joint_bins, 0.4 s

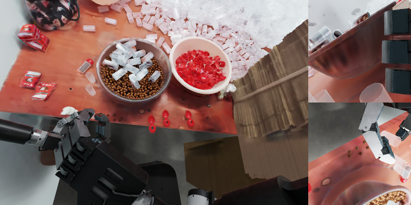R joints -30 104 -68 -71 156 -90 -61, 378 43 142, 34 -16 -93, -93 -17 -32, 114, tips -112 -41 144, -161 -173 131, -136 -195 131, -110 -215 123. L joints -132 -92 -163 29 -163 89 -132, 529 102 42, 93 -37 -7, -37 -93 5, 31, tips -110 67 130, -103 106 130, -78 123 129, -54 141 121. Camera 381 -46 585, 30 -17 -94, -14 -98 13

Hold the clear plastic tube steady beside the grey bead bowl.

128 128 128 128 128 128 128 255 128 128 128 128 128 128 128 128 128 128 128 128 131 132 128 125 125 126 144 89 128 127 129 124 133 130 123 135 131 123 135 131
